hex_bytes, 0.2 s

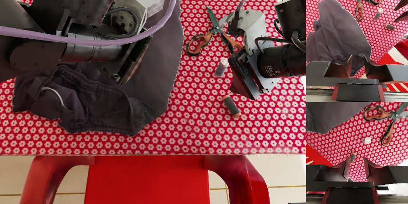R 205 470 261, -43 82 39, 68 1 73, 45. L -40 398 262, 51 72 47, 68 0 -73, 40. Camera 552, 2 92 40, 100 -2 0

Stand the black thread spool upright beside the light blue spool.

7BA7BB82379F6778AB79F8008008008008008008A4
